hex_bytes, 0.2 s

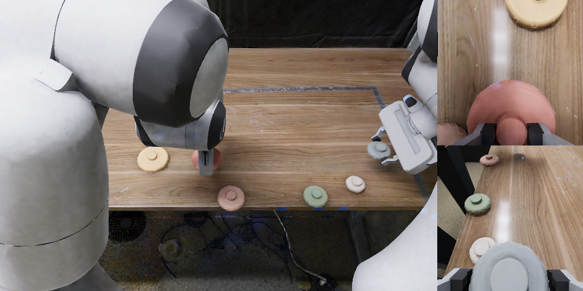R 442 676 517, -57 82 -1, -2 0 100, 62. L -33 700 520, 0 100 -1, -2 1 100, 26. Camera 781, 0 79 62, 100 0 0

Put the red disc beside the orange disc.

800800800800800800BCF96F7DB81E800800800FFF
